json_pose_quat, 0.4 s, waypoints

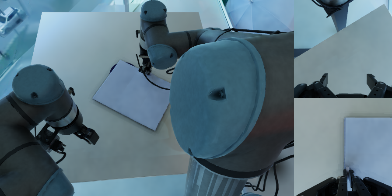R 553 -100 29, 0 0 -100, -83 55 0, 9. L 276 152 119, 0 0 -100, 55 83 0, 87. Camera 69 -4 753, 44 -10 -89, -11 -99 5
{"right": {"position": [0.553, -0.100, 0.029], "rotation": [0.002, -0.473, 0.881, -0.001], "gripper": 0.009}, "left": {"position": [0.276, 0.152, 0.119], "rotation": [0.001, 0.288, 0.958, 0.001], "gripper": 0.087}}

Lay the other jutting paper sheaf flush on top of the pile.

{"right": {"position": [0.556, -0.102, 0.071], "rotation": [0.001, -0.473, 0.881, 0.000], "gripper": 0.040}, "left": {"rotation": [0.001, 0.289, 0.957, 0.001]}}
